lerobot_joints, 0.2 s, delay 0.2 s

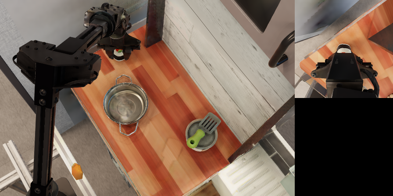R joints 44 44 -1 3 47 -14, 285 272 26, 0 0 -100, 83 -56 0, 25. Camera 115 -129 848, 19 31 -93, 85 -52 0
{"j1.pos": 43.5, "j2.pos": 43.6, "j3.pos": -1.3, "j4.pos": 2.5, "j5.pos": 47.2, "j6.pos": -13.9, "grip.pos": 48}

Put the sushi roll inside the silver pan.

{"j1.pos": 43.4, "j2.pos": 39.8, "j3.pos": -0.9, "j4.pos": 2.4, "j5.pos": 50.6, "j6.pos": -13.9, "grip.pos": 35}
